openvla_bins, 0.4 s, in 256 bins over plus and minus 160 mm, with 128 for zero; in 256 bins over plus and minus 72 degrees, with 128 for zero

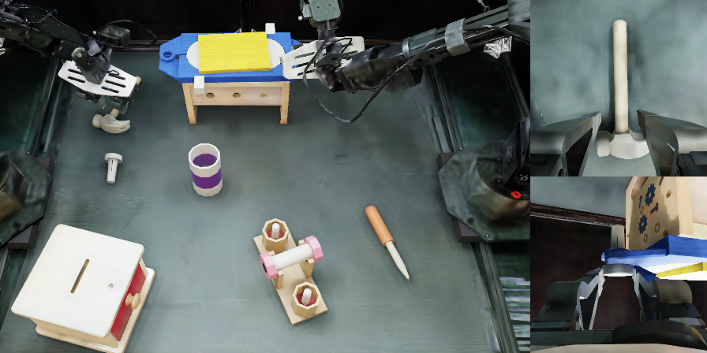R 79 -245 1000, -25 -41 88, -96 25 -16, 29. L -319 -147 1081, 5 33 94, 94 29 -15, 39. Camera 857, 2 -55 -84

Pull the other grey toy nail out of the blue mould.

129 119 114 127 128 129 71 129 117 111 128 128 128 162
